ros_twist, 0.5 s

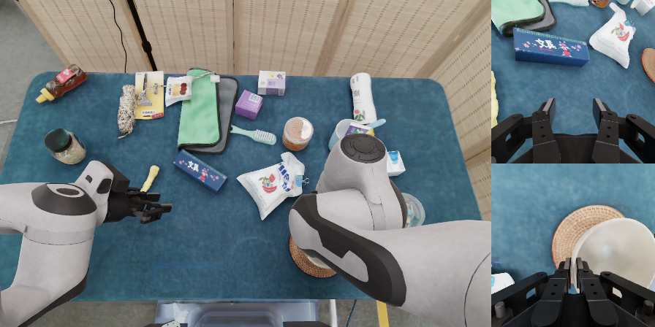R 351 -222 85, -17 -4 -98, -98 -6 17, 6. L 395 182 113, 22 -61 -76, -59 -70 39, 46. Camera 210 -8 831, 37 -3 -93, -2 -100 3

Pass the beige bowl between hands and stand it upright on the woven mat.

right_twist: {linear: {x: 0.000, y: -0.002, z: -0.040}, angular: {x: -0.03, y: 0.02, z: 0.01}}
right_gripper: {position: 0.030}
left_twist: {linear: {x: 0.040, y: 0.169, z: -0.043}, angular: {x: 0.77, y: -0.04, z: 0.43}}
left_gripper: {position: 0.046}
